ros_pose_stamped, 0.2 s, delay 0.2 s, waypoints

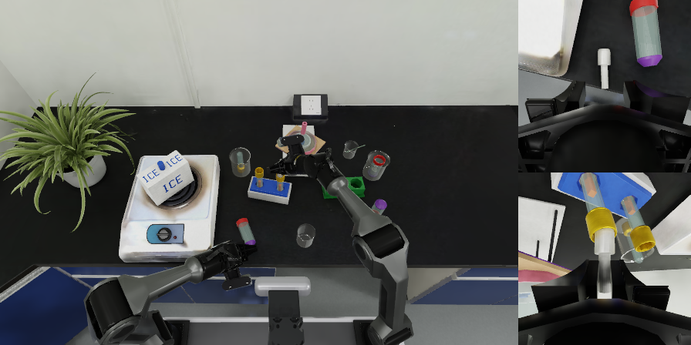R 488 -43 173, 54 39 -75, -38 90 20, 11. L 218 123 95, 38 8 -92, 23 -97 0, 43. Camera -117 17 998, 57 1 -82, 0 -100 -2
right_pose: {position: {x: 0.4878, y: -0.0427, z: 0.1730}, orientation: {x: -0.151, y: 0.922, z: 0.162, w: 0.317}}
right_gripper: {position: 0.0113}
left_pose: {position: {x: 0.2180, y: 0.1233, z: 0.0950}, orientation: {x: -0.974, y: -0.112, z: -0.195, w: 0.020}}
left_gripper: {position: 0.0426}

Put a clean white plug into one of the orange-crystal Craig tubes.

right_pose: {position: {x: 0.4817, y: -0.0426, z: 0.1634}, orientation: {x: -0.168, y: 0.888, z: 0.128, w: 0.407}}
right_gripper: {position: 0.0006}
left_pose: {position: {x: 0.2179, y: 0.1227, z: 0.0953}, orientation: {x: -0.974, y: -0.112, z: -0.195, w: 0.018}}
left_gripper: {position: 0.0422}
